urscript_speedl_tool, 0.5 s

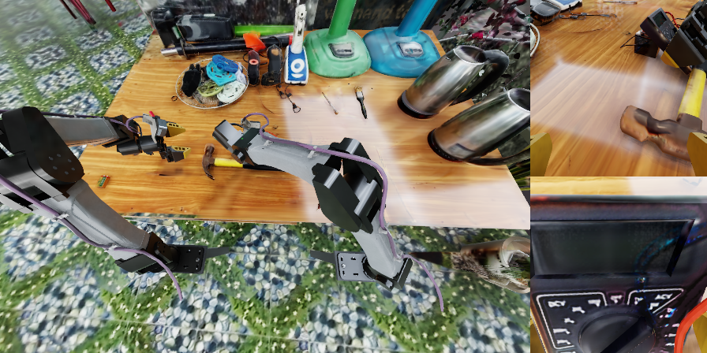R -57 532 345, 7 79 61, 99 -1 -10, 93. L -309 484 356, 87 32 37, 40 -1 -92, 89. Camera 572, -2 92 39, 100 2 0

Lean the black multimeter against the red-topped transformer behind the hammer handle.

speedl(in_tool([0.002, -0.002, -0.093, 0.00, 0.01, 0.02]), a=5) # right
rq_move(1) # right
speedl(in_tool([0.000, 0.000, 0.000, 0.00, 0.00, 0.00]), a=5) # left
rq_move(9) # left
